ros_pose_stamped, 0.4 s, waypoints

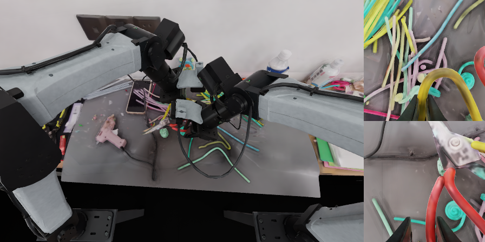R 251 -6 112, -6 58 -81, 100 3 -6, 23. L 365 8 122, 8 -42 -90, -100 -2 -8, 8. Camera 59 4 557, 46 1 -89, 2 -100 -1
right_pose: {position: {x: 0.2514, y: -0.0060, z: 0.1124}, orientation: {x: -0.670, y: -0.676, z: -0.192, w: 0.237}}
right_gripper: {position: 0.0234}
left_pose: {position: {x: 0.3655, y: 0.0084, z: 0.1223}, orientation: {x: 0.690, y: -0.690, z: 0.179, w: 0.125}}
left_gripper: {position: 0.0080}

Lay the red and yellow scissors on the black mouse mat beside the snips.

right_pose: {position: {x: 0.2603, y: -0.0284, z: 0.1455}, orientation: {x: -0.697, y: -0.653, z: -0.213, w: 0.206}}
right_gripper: {position: 0.0239}
left_pose: {position: {x: 0.3620, y: 0.0470, z: 0.1193}, orientation: {x: 0.695, y: -0.686, z: 0.172, w: 0.128}}
left_gripper: {position: 0.0000}
